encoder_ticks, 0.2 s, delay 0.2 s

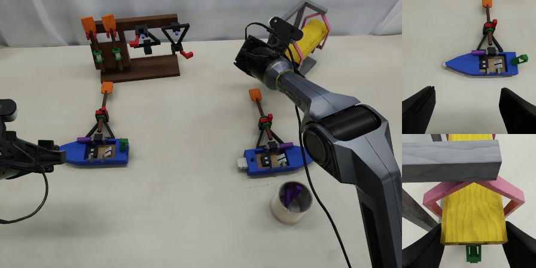R joints 24 139 -114 -50 58 90, 562 -218 100, 53 -49 -69, -68 -74 0, 58. L joints 2 62 -37 -3 35 1, 269 292 193, 57 -1 -82, -2 -100 0, 70. Camera -12 7 713, 52 -2 -85, -2 -100 2
2326,3632,751,1476,2707,3076,58,2065,2751,1629,2018,2445,2063,70

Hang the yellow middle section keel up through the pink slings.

2326,3619,744,1495,2720,3052,46,2065,2751,1629,2018,2445,2063,71
